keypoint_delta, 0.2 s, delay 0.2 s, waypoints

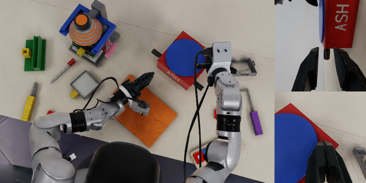R 221 829 312, -8 63 78, 100 2 9, 0. L 42 841 251, 79 9 61, -7 100 -6, 22. Camera 911, 0 97 23, 100 0 0

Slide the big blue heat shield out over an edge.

R498506500504500500504500500 L499499501501501500501501500
